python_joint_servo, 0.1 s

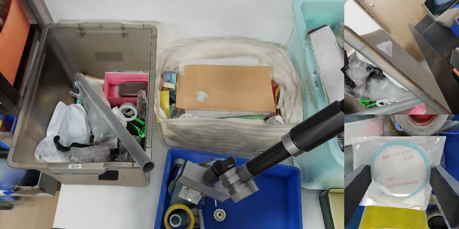R joints 9 96 -46 -110 -108 -35 -39, 315 -100 78, 3 17 -99, -29 -94 -17, 44. L joints 17 49 -52 -105 93 -133 -16, 357 436 380, -2 1 -100, 65 76 -1, 82. Camera 86 -47 998, 47 4 -88, 8 -100 0
right.servo_j([0.166, 1.684, -0.808, -1.917, -1.886, -0.608, -0.681])
right.gripper.move(0.044)
left.servo_j([0.301, 0.861, -0.902, -1.824, 1.631, -2.313, -0.280])
left.gripper.move(0.082)

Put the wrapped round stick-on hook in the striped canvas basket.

right.servo_j([0.264, 1.635, -0.730, -1.969, -1.772, -0.659, -0.688])
right.gripper.move(0.030)
